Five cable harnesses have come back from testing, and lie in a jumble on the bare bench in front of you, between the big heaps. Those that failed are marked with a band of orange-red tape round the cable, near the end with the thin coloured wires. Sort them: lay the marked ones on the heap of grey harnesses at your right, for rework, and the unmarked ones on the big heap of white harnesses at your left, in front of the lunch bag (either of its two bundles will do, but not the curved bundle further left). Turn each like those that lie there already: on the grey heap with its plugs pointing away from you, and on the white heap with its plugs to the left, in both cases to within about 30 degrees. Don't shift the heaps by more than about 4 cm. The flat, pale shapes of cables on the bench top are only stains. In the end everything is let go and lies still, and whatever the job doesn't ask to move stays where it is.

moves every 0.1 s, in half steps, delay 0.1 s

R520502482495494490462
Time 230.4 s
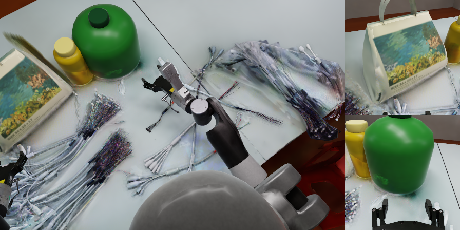C570 R480736382435529570573497569070e571727272 L366731301473558577594500533069e429714191

R541504464492490479462
R554502458492488474475
R556504452491484473493
R557502453492482474500
R558504456492482474500
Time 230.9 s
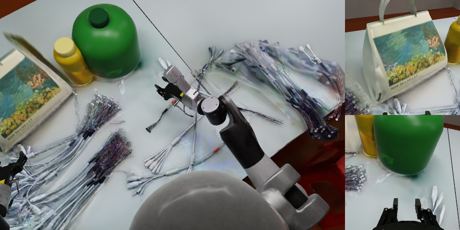C570 R490737372435547559563490577032e583724274 L366731301473558577594500533069e429714191

R556506455490482475500
R556504455490482478500
R554504458492482479500
R548506464493484481500
R538502472495488485500
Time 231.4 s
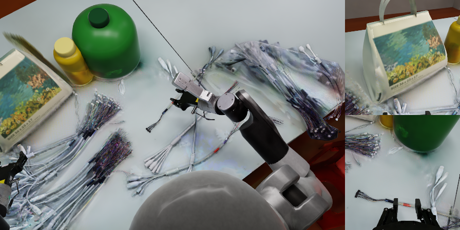C570 R503738360437565543547487588032e599716278 L366731301473558577594500533069e429714191

R531502477496490488500
R524502480495490490500
R521504485495492492500
R516502489499494494500
R514502490498494496500
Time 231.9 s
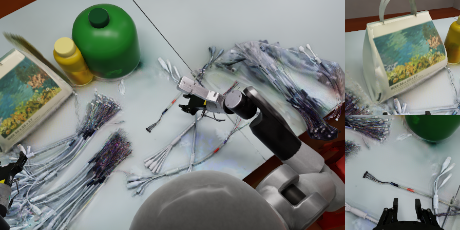C570 R510738355440572535538487592032e607710281 L366731301473558577594500533069e429714191

R512502488498494496500
R514502490499496494500
R512502488496496495500e520476510
R510500492e519478512
R509502501
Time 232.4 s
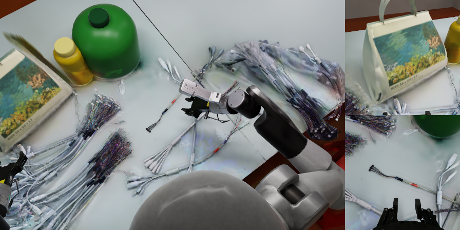C570 R512739352440574530533488594032e611706282 L366731301473558577594500533069e429714191

hold
hold
hold
R502502497501484494500
R504502493503470488500
R512504496505466484500
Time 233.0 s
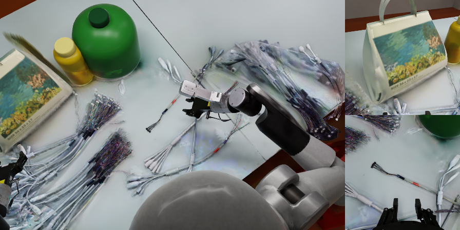C570 R513739351440576526525487596032e613701286 L366731301473558577594500533069e429714191

R509502496505464484500
R511504497505464484500
R510504499505464484500
R511504497504464486500
R511502497505464489500
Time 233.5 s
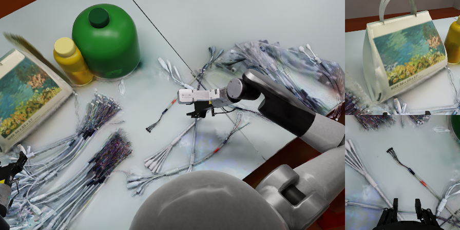C570 R515740348445583509490483598032e617687298 L366731301473558577594500533069e429714191

R511504497505464489500
R511504497505464489500
R510502499505464489500
R508502498505464489500
R507502497504464490500
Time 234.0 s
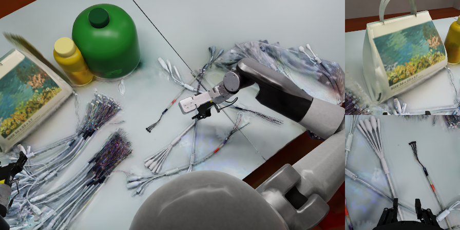C570 R518742345453588493455483588032e615679307 L366731301473558577594500533069e429714191

R505502496503464492500e479492530
R503504495500464493500e478492529
R508504498501464491500
R504508498501462494500
R501510491500462496500
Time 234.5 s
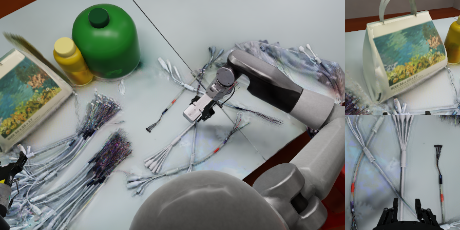C570 R521745343467592479426488566032e609679314 L366731301473558577594500533069e429714191

R502514489500464496500e476470535
R506512494500462493500
R506512499500462493500
R500512500500466496500
R499506502501480498500
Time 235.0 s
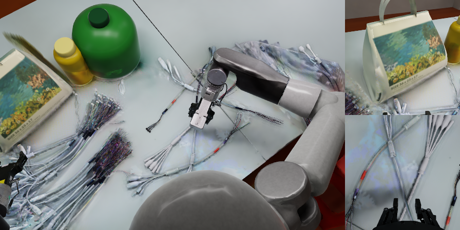C570 R523750338481593467407494536032e603674321 L366731301473558577594500533069e429714191

R498504499501484498500
R500510496499482497500
R499510494499482497500
R499508497499482497500
R498506499499488497500
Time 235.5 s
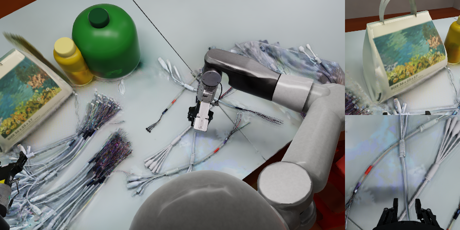C570 R523753337489593464402496520032e598672325 L366731301473558577594500533069e429714191

R497504501501490498500
R499506497499488497500
R501504498499492497500
R498500503
hold
